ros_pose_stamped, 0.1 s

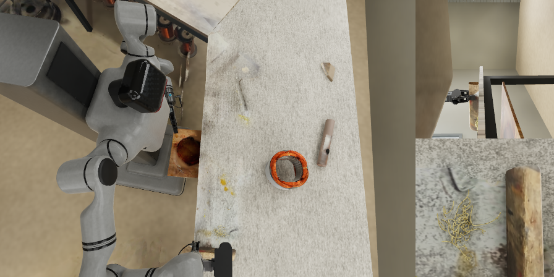R 262 -427 27, 0 -5 -100, 9 -99 5, 28. L 89 24 -54, 39 -92 0, 0 0 -100, 3. Camera 276 -242 859, -4 27 -96, 99 16 0
right_pose: {position: {x: 0.2621, y: -0.4268, z: 0.0270}, orientation: {x: 0.999, y: 0.044, z: -0.003, w: 0.027}}
right_gripper: {position: 0.0282}
left_pose: {position: {x: 0.0894, y: 0.0241, z: -0.0545}, orientation: {x: -0.141, y: 0.692, z: -0.693, w: 0.143}}
left_gripper: {position: 0.0035}

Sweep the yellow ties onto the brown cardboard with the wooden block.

right_pose: {position: {x: 0.2622, y: -0.3925, z: 0.0270}, orientation: {x: 0.998, y: 0.052, z: -0.005, w: 0.023}}
right_gripper: {position: 0.0000}
left_pose: {position: {x: 0.0896, y: 0.0241, z: -0.0545}, orientation: {x: -0.140, y: 0.692, z: -0.693, w: 0.143}}
left_gripper: {position: 0.0000}
